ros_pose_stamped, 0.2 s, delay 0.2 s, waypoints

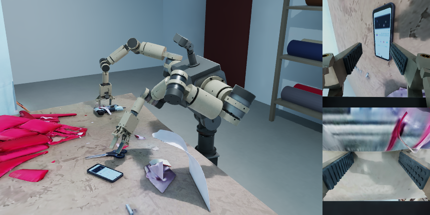R 540 -618 4, 3 -21 -98, 99 15 0, 74. L 638 273 106, 59 39 -70, -59 -39 -71, 49. Base. Head -8 58. Camera 876 1624 808, -31 -89 -34, -95 33 0
right_pose: {position: {x: 0.5404, y: -0.6179, z: 0.0037}, orientation: {x: 0.647, y: 0.755, z: -0.070, w: 0.082}}
right_gripper: {position: 0.0738}
left_pose: {position: {x: 0.6384, y: 0.2729, z: 0.1056}, orientation: {x: -0.814, y: 0.436, z: -0.181, w: 0.339}}
left_gripper: {position: 0.0490}
base: {forward: 0.0000, left: 0.0000, turn_left: 0.000}
head: {pan: -0.138, tilt: 1.010}

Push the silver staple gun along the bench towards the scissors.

right_pose: {position: {x: 0.5359, y: -0.5946, z: 0.0042}, orientation: {x: 0.647, y: 0.755, z: -0.070, w: 0.082}}
right_gripper: {position: 0.0722}
left_pose: {position: {x: 0.6387, y: 0.2732, z: 0.1050}, orientation: {x: -0.817, y: 0.436, z: -0.179, w: 0.333}}
base: {forward: 0.0000, left: 0.0000, turn_left: -0.002}
head: {pan: -0.136, tilt: 1.010}
